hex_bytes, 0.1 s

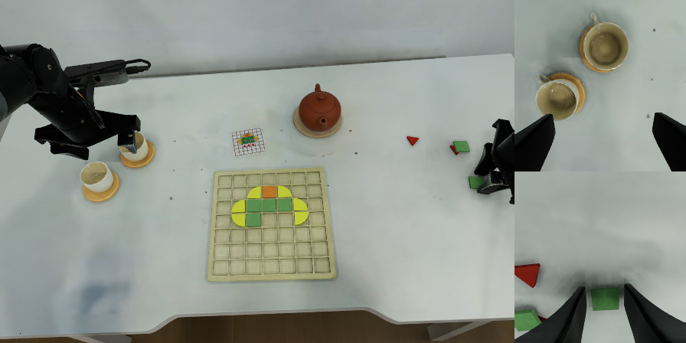R 383 616 352, -15 99 2, -16 0 -99, 34. L -301 510 383, 1 98 17, 100 -3 8, 83. Camera 630, -6 84 53, 100 7 0

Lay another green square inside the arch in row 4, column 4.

8008077F880B7FC810DFD800800800800800800296
